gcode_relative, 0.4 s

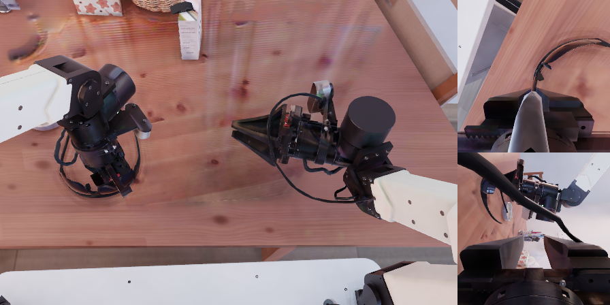R 256 -75 194, 25 96 -11, 5 10 99, 29. L 223 137 54, -25 -9 -96, 82 50 -26, 7. Camera -2 -2 725, 38 -10 -92, -5 -100 8

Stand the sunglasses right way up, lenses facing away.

T1 G91 G1 X-0.7 Y2.2 Z-1.7 A-0.2 B-0.1 C1.3 S30.0
T2 G91 G1 X-2.1 Y-15.8 Z21.4 A-9.4 B-10.3 C-6.5 S0.0
